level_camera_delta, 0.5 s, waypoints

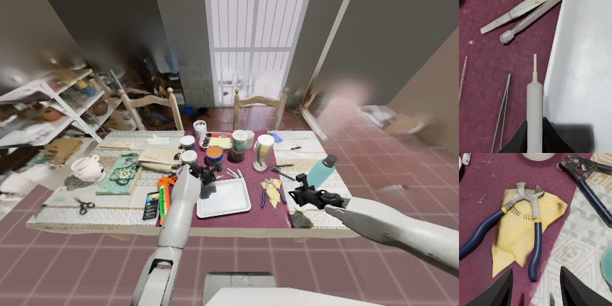R 326 677 330, -26 75 61, 92 0 40, 39. L -101 756 459, 43 85 31, 35 16 -92, 12. Base. Camera 827, -1 75 66, 100 1 0

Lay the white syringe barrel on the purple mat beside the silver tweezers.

R500500500500500500501 L490513552502524504488 B500500500
